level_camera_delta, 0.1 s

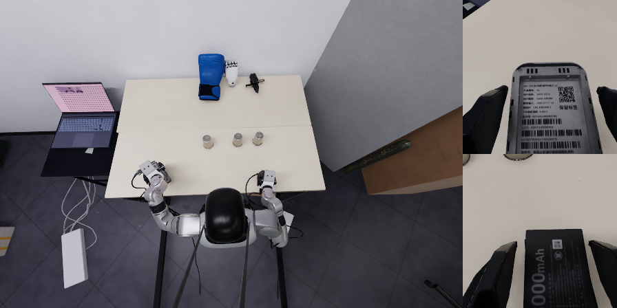R 179 947 242, 9 58 81, 99 1 -11, 61. L -401 887 259, -50 57 65, 79 0 61, 74. Camera 1006, 0 94 35, 100 0 0

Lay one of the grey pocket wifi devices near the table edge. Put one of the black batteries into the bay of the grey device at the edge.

R500499501501500500497 L500500500500500501478
